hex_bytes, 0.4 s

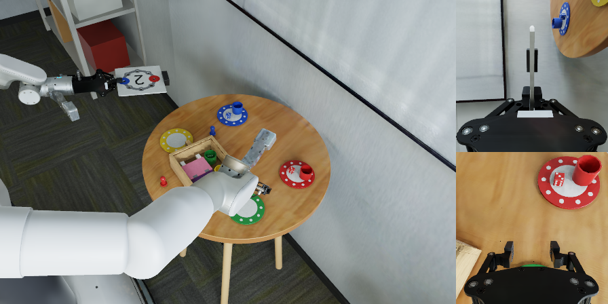R 105 868 636, 35 78 51, 82 0 -57, 45. L -331 762 954, 96 9 28, -9 100 -3, 4. Camera 911, 2 75 66, 100 -2 0

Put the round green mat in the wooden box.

7A58178748008008005B9800800800800800800FFF
